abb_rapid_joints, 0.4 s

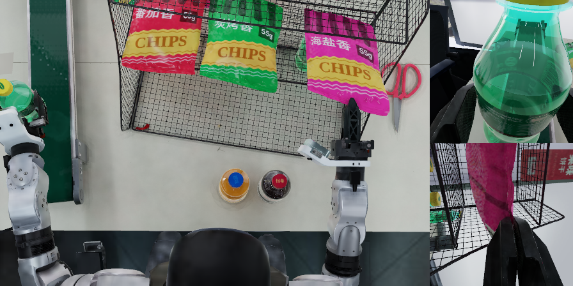R joints -1 -20 -15 -34 -65 0 15, 323 -223 261, 98 0 21, -21 0 98, 0. L joints -3 48 26 -5 -50 29 6, 339 387 194, 93 31 -22, 31 -95 0, 61. Camera 79 7 995, 22 1 -97, 3 -100 0
T_ROB_R: MoveAbsJ [-0.9,-19.9,-14.9,-34.0,-65.2,-0.3,15.3], vmax, fine, tool0;
T_ROB_R: g_MoveTo 0.0;
T_ROB_L: MoveAbsJ [-3.4,48.4,26.4,-5.4,-50.1,29.3,6.2], vmax, fine, tool0;
T_ROB_L: g_MoveTo 60.6;

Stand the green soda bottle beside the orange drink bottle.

T_ROB_R: MoveAbsJ [17.6,-18.7,-20.2,-39.3,-57.4,-12.0,-5.1], vmax, fine, tool0;
T_ROB_L: MoveAbsJ [5.8,46.5,28.2,-17.0,-52.8,29.7,3.3], vmax, fine, tool0;
T_ROB_L: g_MoveTo 44.9;
